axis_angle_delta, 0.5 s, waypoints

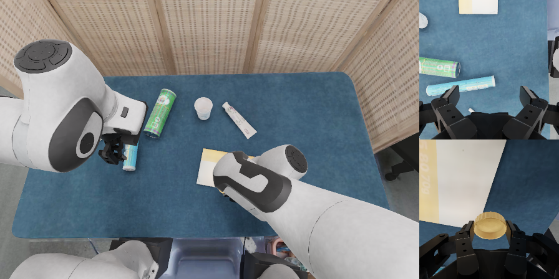R 292 -32 94, -10 42 -90, -97 -25 0, 44. L 331 249 320, 0 2 -100, -100 3 0, 85. Camera 158 1 878, 35 6 -93, 15 -99 -1

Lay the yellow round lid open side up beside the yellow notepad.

right position: -3.7 10.0 -1.9; rotation: -0.44 -0.59 -0.68 0.3; gripper: 0.4
